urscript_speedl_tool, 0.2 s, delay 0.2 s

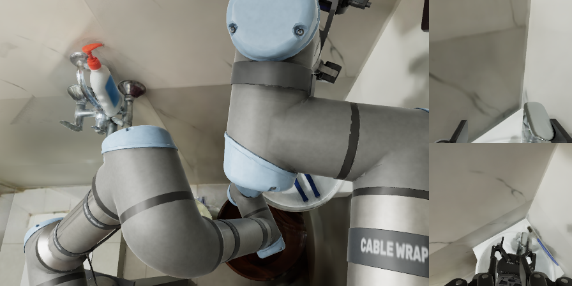R 100 467 328, 25 87 43, 87 0 -50, 28. L 190 816 398, 62 35 70, 75 0 -66, 85. Camera 904, -11 92 37, 99 12 0

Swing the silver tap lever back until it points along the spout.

speedl(in_tool([0.000, 0.000, 0.000, 0.00, 0.00, 0.00]), a=5) # right
rq_move(173) # right
speedl(in_tool([0.000, -0.003, 0.001, 0.00, -0.02, 0.00]), a=5) # left
rq_move(8) # left
